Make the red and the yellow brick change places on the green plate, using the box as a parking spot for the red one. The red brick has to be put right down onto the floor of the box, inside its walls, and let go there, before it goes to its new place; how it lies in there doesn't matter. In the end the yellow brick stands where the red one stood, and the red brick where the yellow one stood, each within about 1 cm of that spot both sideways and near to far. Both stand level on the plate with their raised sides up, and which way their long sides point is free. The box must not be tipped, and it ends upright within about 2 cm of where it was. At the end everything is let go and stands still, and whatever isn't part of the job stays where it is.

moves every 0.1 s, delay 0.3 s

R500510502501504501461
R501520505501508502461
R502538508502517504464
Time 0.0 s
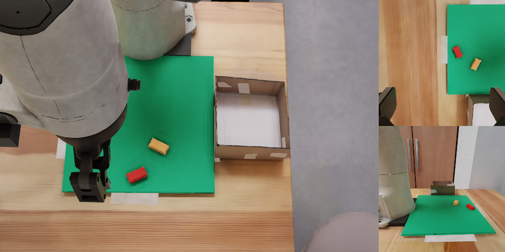C570 R478649298499600501503499600085e483566415

R502547510503524505473
R502552511504528506482
R503550509503531507491
R503548509504532507500
R503549509504532507500
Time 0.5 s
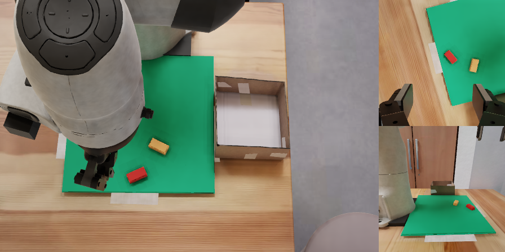C570 R478668303494600507538496592047e487564410

R502551507504531507500
R502553506504530507500
R502552504503523505500
R500549501502516504500
R500537499500508502500
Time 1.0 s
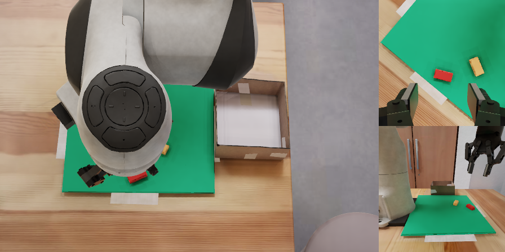C570 R480694308489597520584498554047e490560390

R500528499
R499512498
R499504500
hold
hold
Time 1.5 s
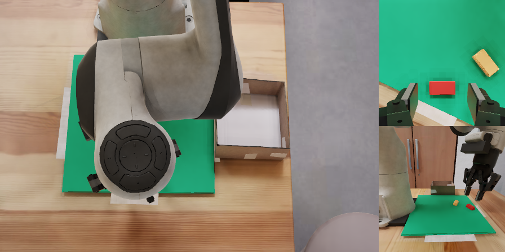C570 R480712309490597523591500541047e486559368

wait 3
R500507500
R500515501
R500520500
R500519499501499500500
R500512498
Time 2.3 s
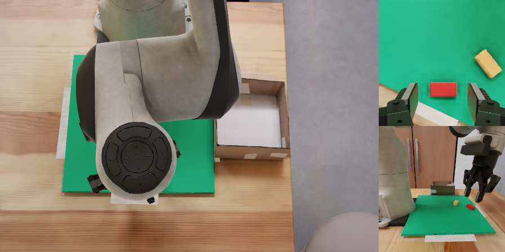C570 R480713309489597523591500541047e485559366

R500509498
R500505499499500499460
R499502500499500499460
R500500500500500500460
R500500500500500500466
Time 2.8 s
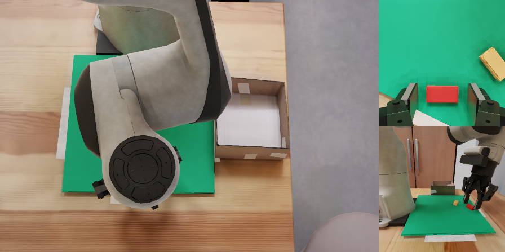C570 R480720309489596524591500542043e480561357

R500500500500500500472
R501500500500500500472
R501500500500500500472
R500489500
R500479500
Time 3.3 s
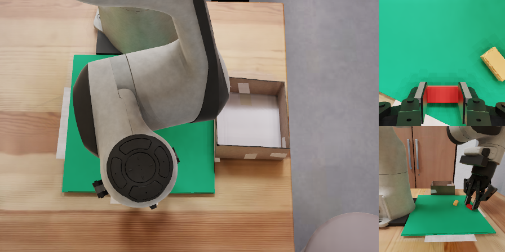C570 R480720309489597524591500542028e481561358

R504460503500497500490
R510452506500494500490
R527460516500493500490
R540475524501492500490
R550493529501492499490
R549498527500492499490
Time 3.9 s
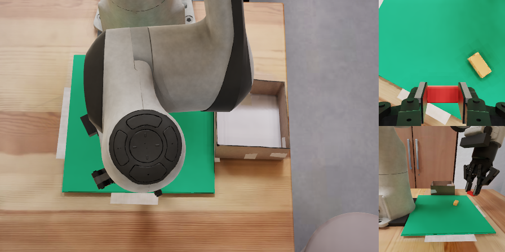C570 R484701311487597522588501548028e489559379

R549500527500492500490
R550500529500492500490
R550502528500492500490
R548506527500493500490
R533525518500494500490
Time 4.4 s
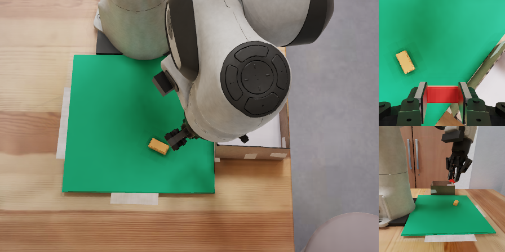C570 R507700324485597521579500561028e492560395

R521540510500496500490
R506544503
R502536498
R500522496
R501517499
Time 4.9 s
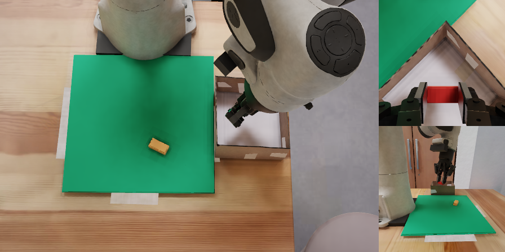C570 R525713335482597519572500569028e494560385

R501509499
R501505499
R501502499
hold
hold
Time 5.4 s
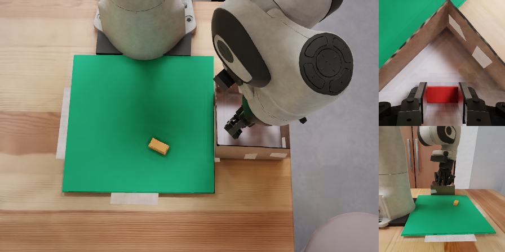C570 R525721334482597519572500569028e496560366

hold
hold
R500500500500500500516
R500500500500500500516
R500499500500500500516
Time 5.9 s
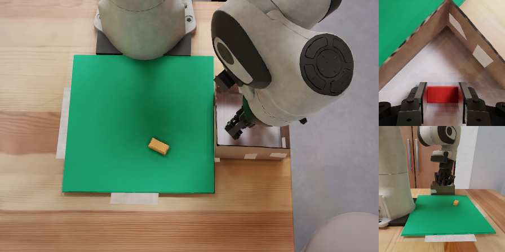C570 R525721334482597519572500569028e496561365

R500498500500500500510
R500490500
R499482500
R498467501
R497458502500498500500
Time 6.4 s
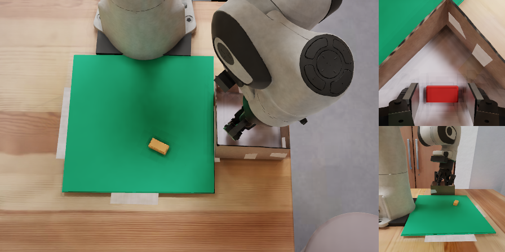C570 R525720334482597519572500569044e495561368

R481462495501494501487
R466471490502491501487
R453489485503489502490
R452496483503488502500
R452503483503488503500
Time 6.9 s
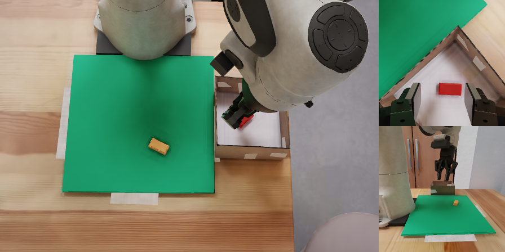C570 R518703332479596518567501574033e493560395

R452505482502488502500
R460515485501490501500
R467523488501492501500
R483526493501495500500
R492522495
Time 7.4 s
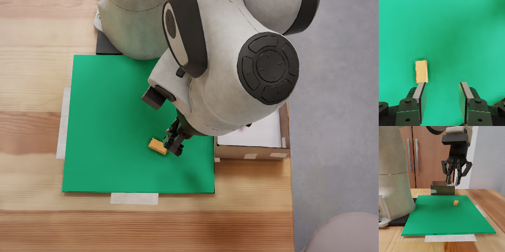C570 R493704323471594516550500587031e494560392

R500510498
R500502499
hold
hold
hold
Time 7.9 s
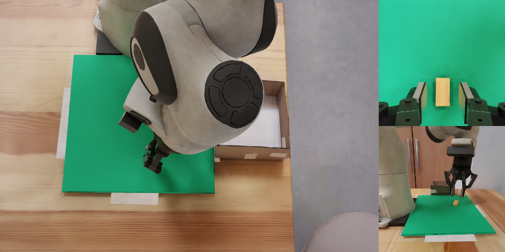C570 R489713321471594516546500589031e493559376

hold
R500509501
R501518502500500501500
R501521502
R501515499
R499505497499500501469
R501501499500500501469
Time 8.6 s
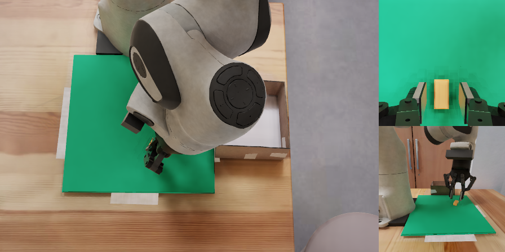C570 R489718322470594516546500589031e492559371

R501500500500500500472
R500500500500500499481
R500500500500500499487
R500500500500500500486
R500500500500500500486
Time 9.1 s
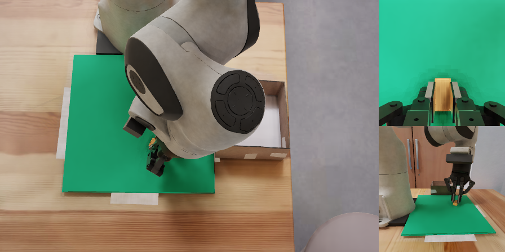C570 R489719321469594516546500589014e489560365

hold
R498491497
R496481494
R487480483
R481488475
R479505474
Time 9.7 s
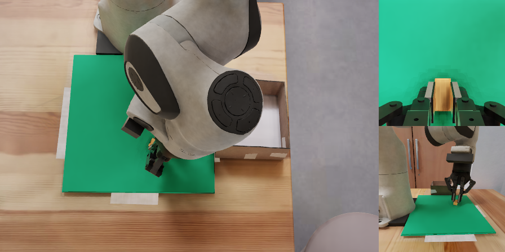C570 R488716320470594516546500589014e489560366

R482513476
R493516488
R497514494
R500509499
R500505499
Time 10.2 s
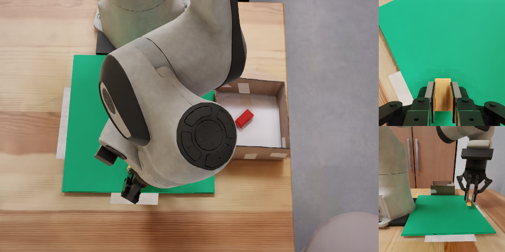C570 R480716310470594516546500589014e486560363

R499502499
hold
hold
hold
hold
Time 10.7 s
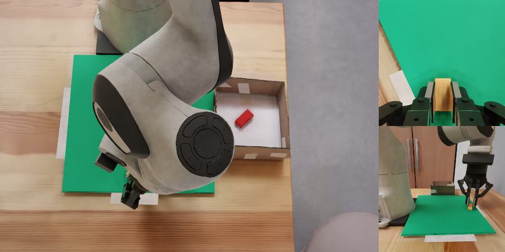C570 R480719309469594516546500589014e482561357

hold
hold
hold
hold
R500500500500499499516
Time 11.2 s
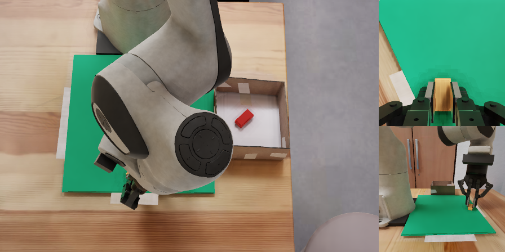C570 R480719309469594516546500589014e481561357

R500500500500499499516
R500499500500500500516
R500497500500500500508
R501489500
R500481500
R501466501500502500516
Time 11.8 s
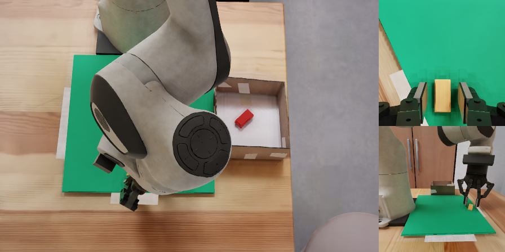C570 R480719309470594515546500589030e482561358

R502456502500504500516
R515455509499505499513
R526461516499505498505
R539482524499506497500
R544493525499507497500
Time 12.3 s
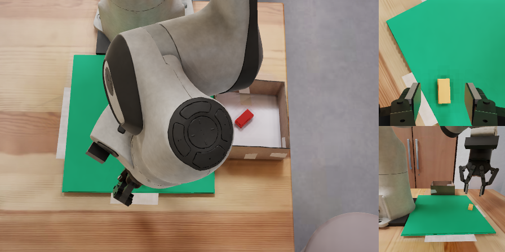C570 R481702309471594516551501586046e493559379

R547502527499508498500
R547500526499508498500
R546499526498507498500
R547500526499507498500
R544507525499506498500
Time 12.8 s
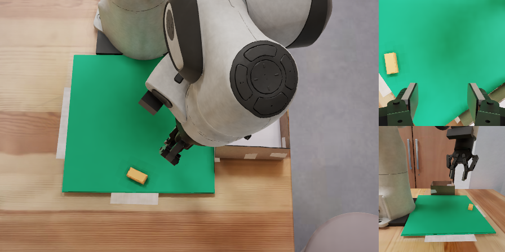C570 R501697320476596518561500580046e496562399

R542514523499506498500
R527530514499505498500
R513540507499504499500
R502537500
R500527498
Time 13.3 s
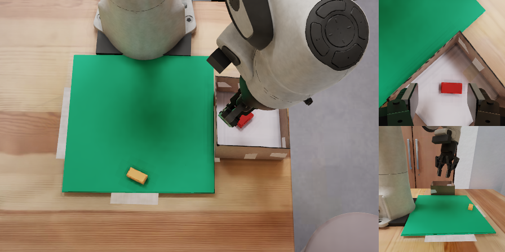C570 R525703334481597518570500571046e495562399

R501511497
R501503499
hold
hold
hold
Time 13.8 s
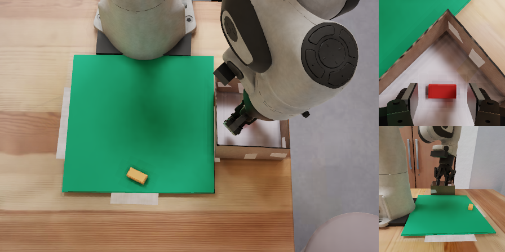C570 R525715334483597518572500570046e498560379

hold
R499508500
R499517501
R500520500
R501515499
R501505498500500500460
R501501500500500501460
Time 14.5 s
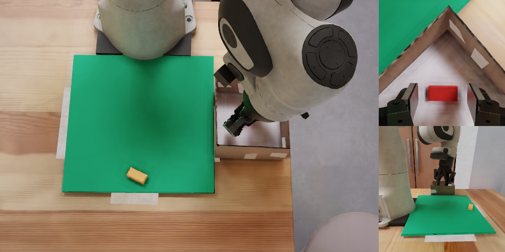C570 R525720335483597519572500570046e497560373

R501499500500500500460
R500500499500500500466
R500500499500500500472
R500500500500500500472
R500500500500500500472
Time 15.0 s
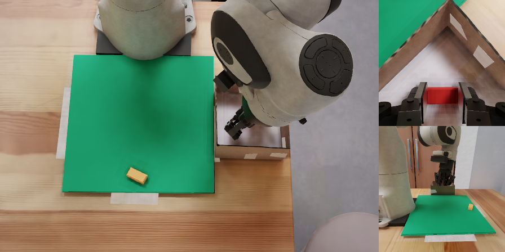C570 R525721334482597519572500569028e496561365

R500490500
R500479500
R499460500
R499451501499501500490
R481457495500504499490
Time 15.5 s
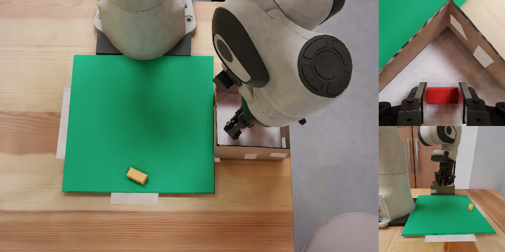C570 R524717334482597519572500569028e496561375

R463470489501505499490
R448489484502506499490
R446497481501507500490
R447504481500507500490
R448507481500506500490
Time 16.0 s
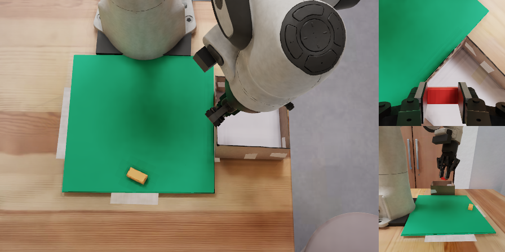C570 R512699330484597519577500564028e496563404

R461522487500505500490
R472534490500504500490e497488434
R489539495500503500490
R496534497
R501522498
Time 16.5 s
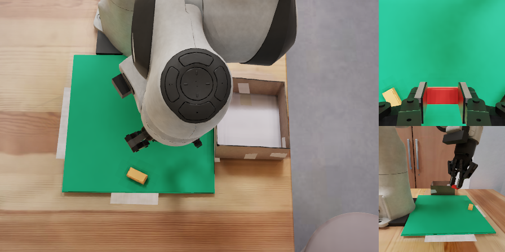C570 R490705322486597521583500555028e498561394

R501516499
R499508499
R500505498
R500502499
hold
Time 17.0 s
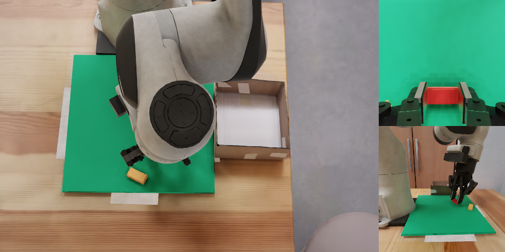C570 R488718322487597522585500553028e492559369

hold
hold
hold
R500500500500501500516
R500500500500501500516
R500499500500500500516
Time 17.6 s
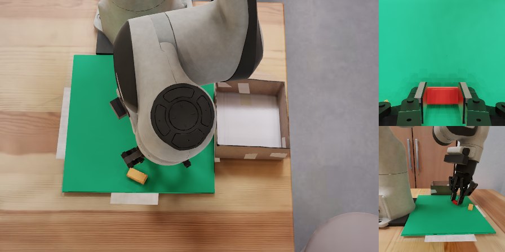C570 R488719321486597522585500553028e490560367

R501498500500500500510
R500488500
R500479499
R498462492500500500540
R497454486500500500540
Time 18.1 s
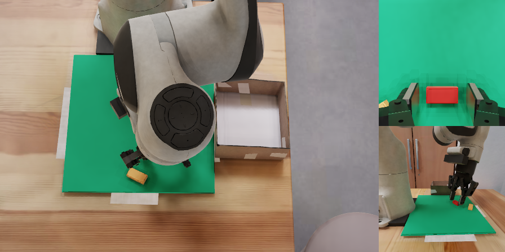C570 R489719321487597522585500553044e491560369

R494454474500500499538
R493461469501500499530
R493475473501500499521
R493481480501500500513
R499492493501500500505
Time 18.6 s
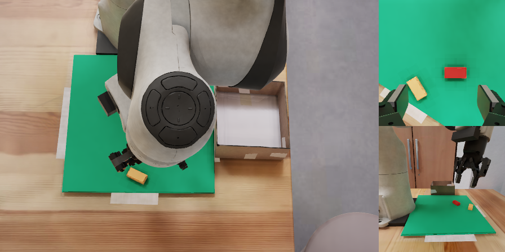C570 R487698311486597521585501553072e500561390

R501497499
hold
hold
hold
hold
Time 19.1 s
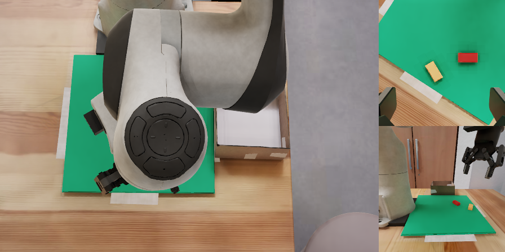C570 R485693306487597522585500553085e499560388

hold
hold
hold
hold
hold
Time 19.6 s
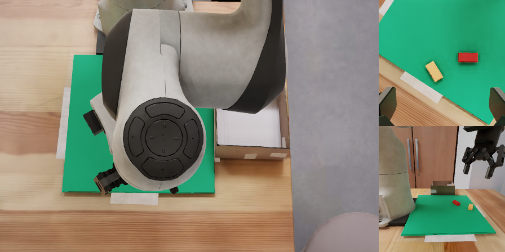C570 R485693306487597522585500553085e499560388

hold
hold
hold
hold
hold
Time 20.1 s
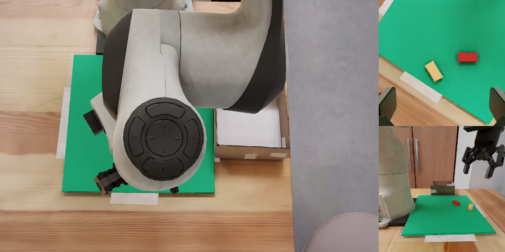C570 R485693306487597522585500553085e499560388

done
